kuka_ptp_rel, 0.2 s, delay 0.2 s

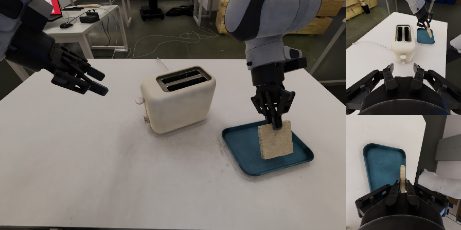R joints 3 14 1 -136 -8 107 39, 318 -259 103, -66 -18 -73, -71 -19 68, 14. L joints -10 -34 22 -171 -48 140 68, 344 198 214, 28 -61 -74, -91 -41 0, 60. Camera 22 14 429, 70 2 -71, 2 -100 -1

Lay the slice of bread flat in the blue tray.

R: PTP_REL {A1 0.01, A2 1.12, A3 -0.04, A4 0.08, A5 -0.08, A6 1.03, A7 0.18}
